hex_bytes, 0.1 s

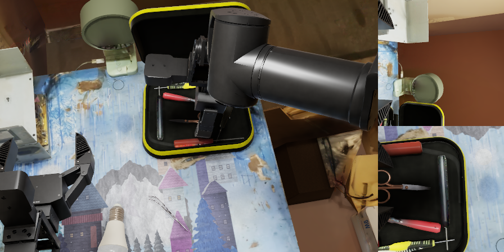R 26 839 378, -13 99 -8, 3 8 100, 56. L -223 647 268, -10 27 96, 99 0 10, 94. Camera 863, 0 92 40, 100 0 0

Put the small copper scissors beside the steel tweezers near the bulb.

8008008007F87FD7FB6F5800800800800800800000
